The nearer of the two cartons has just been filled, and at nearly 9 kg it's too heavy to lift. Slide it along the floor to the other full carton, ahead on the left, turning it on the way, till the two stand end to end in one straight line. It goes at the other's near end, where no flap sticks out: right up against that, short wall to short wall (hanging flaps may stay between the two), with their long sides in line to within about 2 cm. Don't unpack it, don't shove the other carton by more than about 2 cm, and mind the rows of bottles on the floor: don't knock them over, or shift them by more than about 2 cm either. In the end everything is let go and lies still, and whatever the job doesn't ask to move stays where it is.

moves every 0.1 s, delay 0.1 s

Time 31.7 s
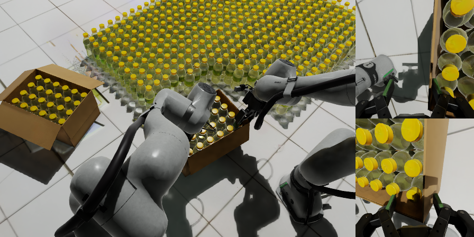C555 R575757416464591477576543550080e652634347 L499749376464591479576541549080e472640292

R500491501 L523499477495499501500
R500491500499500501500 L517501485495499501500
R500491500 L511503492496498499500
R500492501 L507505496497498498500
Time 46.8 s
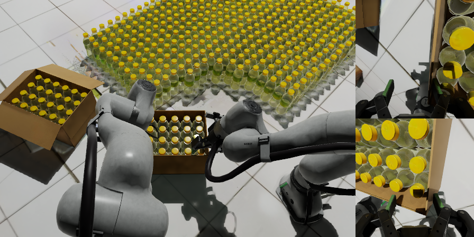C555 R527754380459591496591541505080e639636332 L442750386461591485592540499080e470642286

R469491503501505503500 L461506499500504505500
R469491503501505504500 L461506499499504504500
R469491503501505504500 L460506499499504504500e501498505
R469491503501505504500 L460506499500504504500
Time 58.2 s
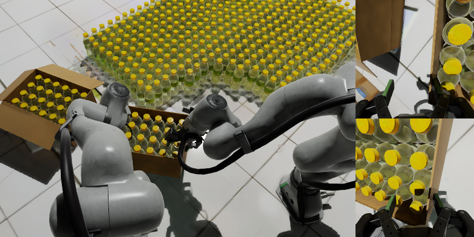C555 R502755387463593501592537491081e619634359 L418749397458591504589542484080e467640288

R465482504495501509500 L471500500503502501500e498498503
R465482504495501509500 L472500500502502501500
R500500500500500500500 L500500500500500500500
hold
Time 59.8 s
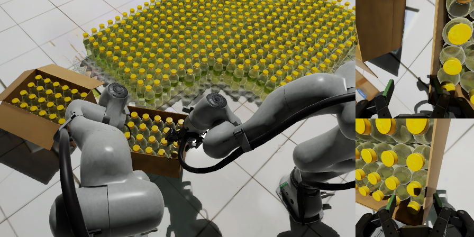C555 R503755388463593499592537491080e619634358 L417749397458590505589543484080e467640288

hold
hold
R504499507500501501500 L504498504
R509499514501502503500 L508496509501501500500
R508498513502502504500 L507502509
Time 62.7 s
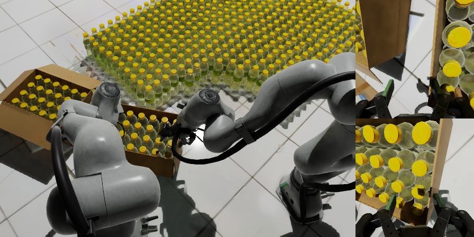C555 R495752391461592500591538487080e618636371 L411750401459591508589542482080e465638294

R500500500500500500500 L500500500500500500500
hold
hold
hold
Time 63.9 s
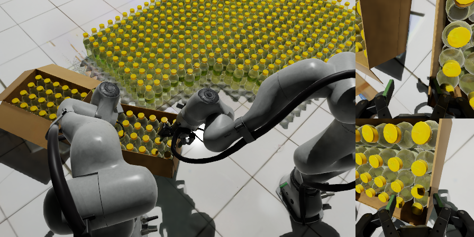C555 R495752391461592500591538487080e618636371 L410750401458591507589542483080e464638294

hold
hold
hold
hold
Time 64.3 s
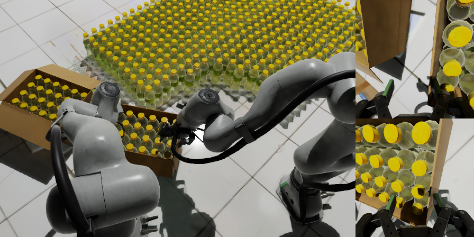C555 R495752391461592500591539487080e618636371 L410750401459591507589542483080e465638294

hold
hold
hold
hold
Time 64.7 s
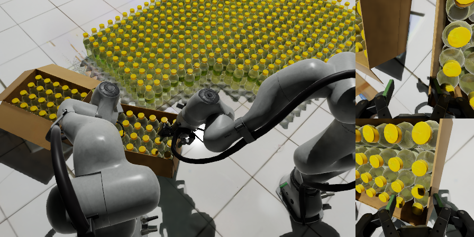C555 R495752391461592500591539487080e618636371 L410750401459591508589542482080e465638294

hold
hold
R494502501499500501500 L496502500
R488504501498500502500 L493503501500501501500
R482501501497500504500 L489502502
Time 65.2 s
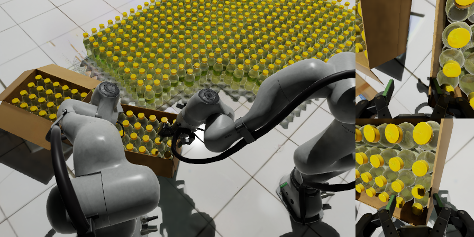C555 R495753391461592502591539488080e618636372 L411750402459591509589542482080e465638294

R475496501496500506500 L485500502500501502500
R471493501495500507500 L482499502
R466490501494500509500 L479498502500501503500
R462488501493500509500 L475497504500501503500
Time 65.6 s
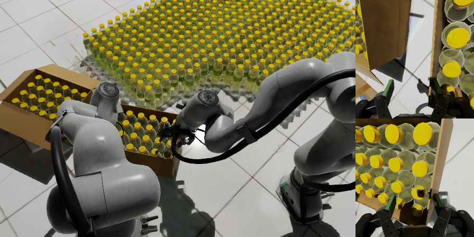C555 R495753391461592502592539488081e617636372 L410750402459591509589542481080e465638294

R457487501493500509500 L472496505500501503500
R456487501493500509500 L472497505499501503500
R500500500500500500500 L500500500500500500500
hold
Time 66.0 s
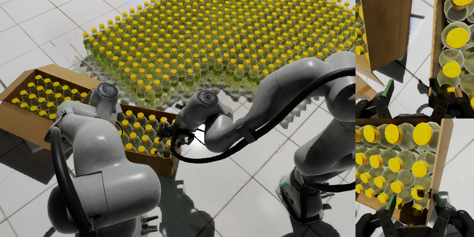C555 R494753391461592502591539488081e617636373 L410750403459591510588542480080e466638294

R506500500
R505500500
R505500500e502498492
R503500500
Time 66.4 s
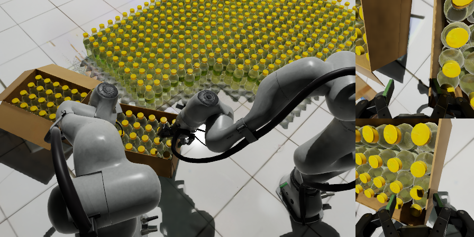C555 R495753392461592502592538488080e618636373 L410750403459591510588542480080e466638294

R502499500
hold
hold
hold
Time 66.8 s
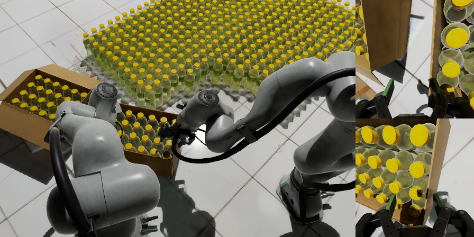C555 R495753392461592502592538488080e618636372 L410750403460591511589542480080e465638294

hold
hold
hold
hold
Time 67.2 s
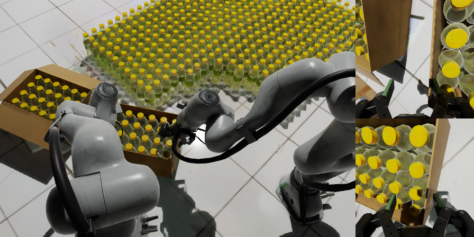C555 R495753392461592502591539488080e618636372 L410750403459591511589542480080e465638294

hold
hold
hold
hold
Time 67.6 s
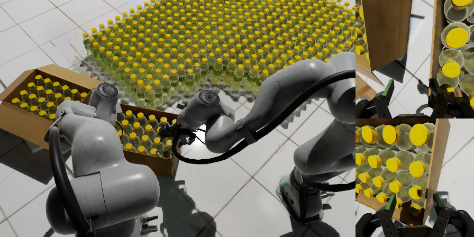C555 R495753391461592502591539488080e618636371 L410750402459591510589542480080e465638294

hold
R497503501499500501500 L498501501
R494505501498500503500 L496502501
R490502500497500504500 L492501502499500501500
R486500499495500504500 L489500502
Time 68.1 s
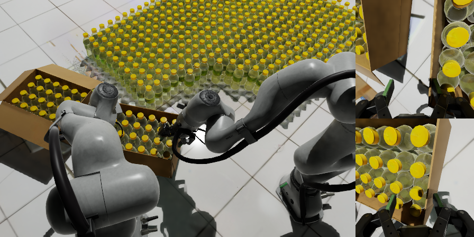C555 R495753392459591502591541487080e618636372 L410750402459591510588542480080e465638294

R482496498495499505500 L485498503499500502500
R478493498494499505500 L481497504
R475491498494499505500 L479496504
R472490498494499505500 L477495504
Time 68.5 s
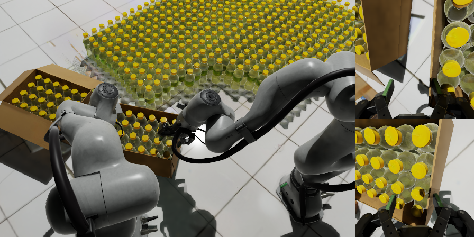C555 R494753392459591502590541487080e617636373 L410750402459590510588543480080e465638294

R470489498494499505500 L475494505
R468488498494499505500 L473494506
R467488498494499506500 L472494507
R466488498494499506500 L471494507
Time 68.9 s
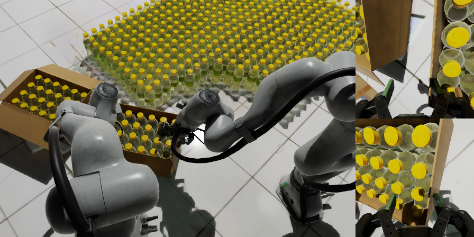C555 R494753392459591501590540487080e617637374 L409750403459591510588542480080e464637295

R466488499494499506500 L471494508e492493517
R466488499494499506500 L472494508499501502500e492493517
R466488499494499506500 L472495508
R500500500500500500500 L500500500500500500500
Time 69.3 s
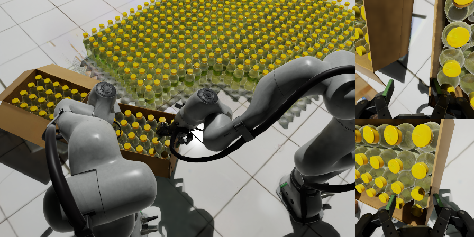C555 R492753392459591500591540487081e616637375 L408750403459591510588542480080e463637295

hold
R505500500
R505500500
R504500500e502499496
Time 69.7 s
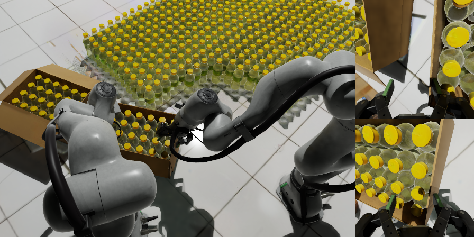C555 R493753392459591500590541486080e617637375 L408750403459591510588542479080e463637295

R503500501
R502500501
hold
hold
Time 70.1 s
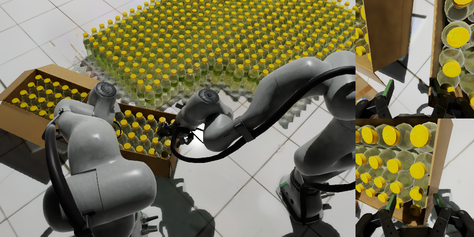C555 R493753392459591500590541486080e617637374 L408750403459591510588542479080e463637295

hold
R499497501499500500500 L498500500
R496494501499500501500 L496500501
R489490501498500502500 L493498501
R482487501498500503500 L489496502500500501500
R476485501497500504500 L485494503
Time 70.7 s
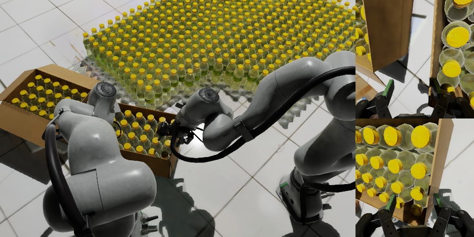C555 R493752392458591500590541486080e617637374 L408750403459591510588542479080e463637295

R471483500496500504500 L480492504
R465481500496500504500 L476491506
R458478500496500505500 L472490508500501502500
R457478501496500506500 L470490509
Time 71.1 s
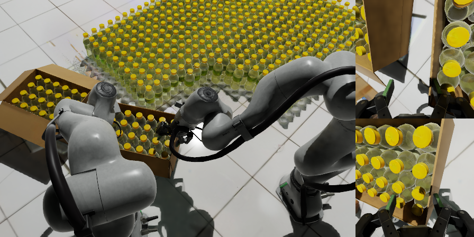C555 R492752392460592499591539486080e616637375 L408750403459591510588542480080e463637296

R455478501495500507500 L469490510
R455478501495500508500 L469491511
R456478502495501508500 L469491512500503502500
R456478502495501508500 L470491513500503502500e488494516
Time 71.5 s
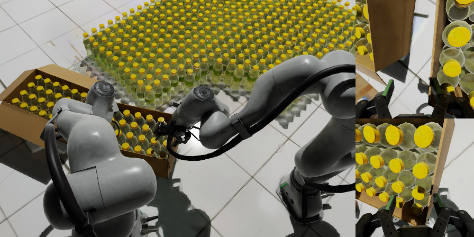C555 R490752392461592498591539486080e615638376 L406749403458591509588543480080e463636297

R456478502495501508500 L470492514501503502500e487494516
R457479503496501508500 L471492514501503502500
R457480504496501508500 L471492514501503501500
R458480504496501508500 L472492515501503501500
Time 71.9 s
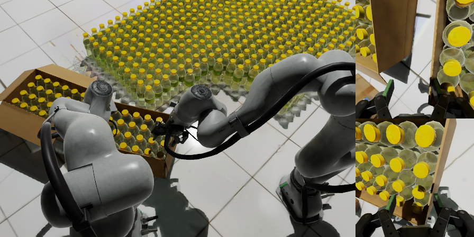C555 R487751392460592496591539486080e614639378 L403749404458590510588543479080e462636298

R458480504496501508500 L472493515501504501500
R458481505496502508500 L472493516501504502500
R458481505496502508500 L472493516501504502500
R458481505496502508500 L472493516501504502500
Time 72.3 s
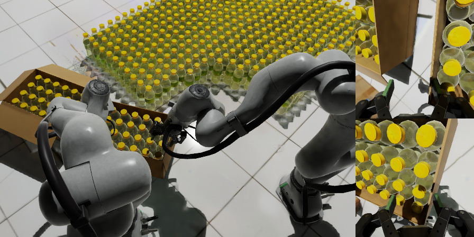C555 R486751391460591495591539485080e613639380 L402749405459590510587543477080e460635299

R458482505496501508500 L472493516501503501500
R458482506496501508500 L472493517501503501500
R458482506496501508500 L472493517501503501500
R457482506496502508500 L472494518501504502500
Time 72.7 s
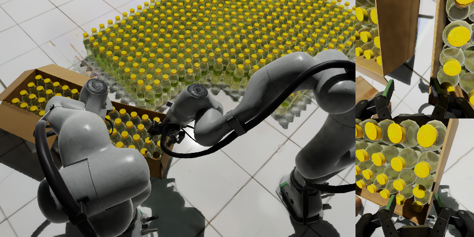C555 R484751391459591495591540485080e612640381 L400749406459591510587542476080e460635301

R457483507496502508500 L472494518501504502500
R457483507496502508500 L471494518501504502500
R500500500500500500500 L500500500500500500500
hold
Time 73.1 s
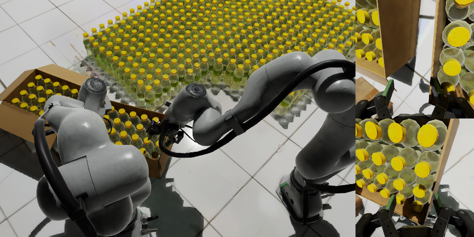C555 R483751391459591494591540485080e612640381 L399748407459591510587542474080e459635302

hold
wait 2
R503506500499500502500 L502503500
R506512500499500503500 L503507501500501501500
R506516499498500504500 L504509502
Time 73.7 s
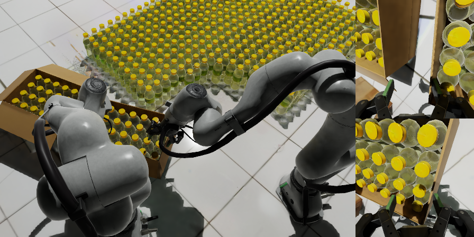C555 R483751391458590495590541485080e612640381 L399749407459591510587542475080e459635302

R505518499498500504500 L503510503
R500513499497500504500 L501507504501502501500
R497508499496500504500 L499505505502502501500
R492502501497500503500 L496503507502502501500
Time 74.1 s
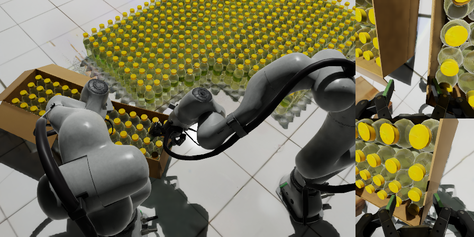C555 R484754391453588494588545484080e612641383 L400750406458590510587543475080e459635302

R489499501497499501500 L494502507
R483495501 L491500509
R478492501 L488498511
R471487502 L485495513
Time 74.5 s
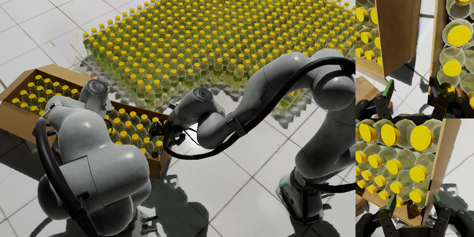C555 R484754392454589493588544483080e611641384 L399749406457590510586544475080e460635302

R464483503 L481493515
R458480504498500503500 L477492517
R452476505498500505500 L473490520501503500500
R451476506498501507500 L471490521501503500500
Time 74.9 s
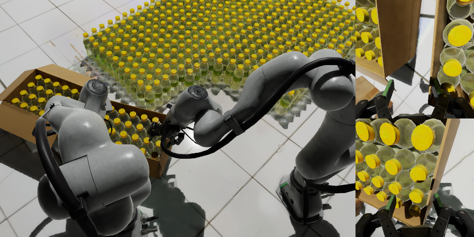C555 R482754391458591492590540485080e610642384 L398749407458590510586544475080e459634303

R450476507497502508500 L471491521501503500500
R452477508497502508500 L472492520502504500500
R500500500500500500500 L500500500500500500500
hold
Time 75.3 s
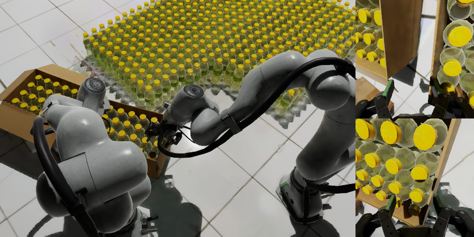C555 R481754391459591491591539484080e609642385 L397749408458590510587543475080e459634304

hold
hold
hold
hold
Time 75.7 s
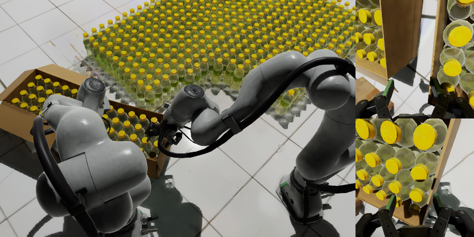C555 R481754391459591491590540484080e610642385 L397749408458590510587543475080e458634304

hold
hold
hold
hold
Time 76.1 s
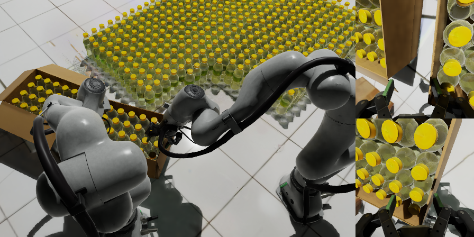C555 R481754391458591492590540485080e610642385 L397749408458590510587543475080e459634304

R497497502 L498501501
R494493503499502502500 L496501502500501500500
R487490505499502503500 L493499504
R479487506499502504500 L489497506501502500500
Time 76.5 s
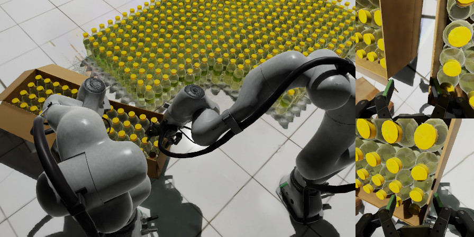C555 R481754391458591492590540485080e610642385 L397749408458590510587543475080e459634304

R472483507499502506500 L485495508501503500500
R464480508499502507500 L481493510501503500500
R456478510499502507500 L476492513501504500500
R448477511498502507500 L472491516502504500500
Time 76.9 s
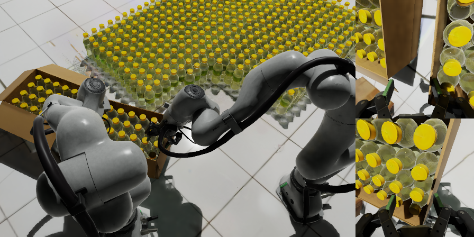C555 R481754391459591493590540483080e609643385 L397749408458590511586543474080e458634304

R447476511498502508500 L470491517502504500500
R446476512498501509500 L469492517502504500500
R447476512498501510500 L470492517502504501500
R449477512498501510500 L472493517502504501500
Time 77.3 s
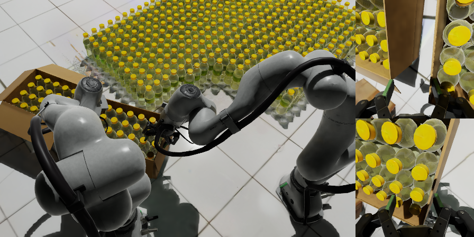C555 R478753391460591492591538482081e608644386 L395748409459590511586543473080e457634305

R450477513498501510500 L473494517501504501500
R450478513498501510500 L473494518501504501500
R450478514498501510500 L473495518502504501500
R450478514498501510500 L473495518502504501500
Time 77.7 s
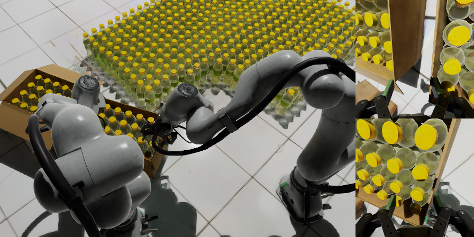C555 R476753392459591492590539482081e606645387 L393748410459590512586543471080e456633307

R450479514498501510500 L473495518502504501500
R450479515498501510500 L473496518502504501500
R451479515499501510500 L473496518502504501500
R451480515499501510500 L473497518502504501500
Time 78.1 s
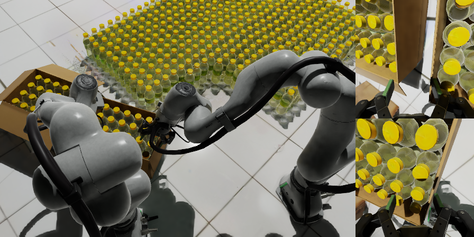C555 R474753392459591491590539481081e605646388 L391747412459590512585543471080e456633308

R451480516499501510500 L473497518502504501500
R451480516499502510500 L473498518502504501500
R451481516499502510500 L472498518502504501500
R451481517499502510500 L472498518501504501500
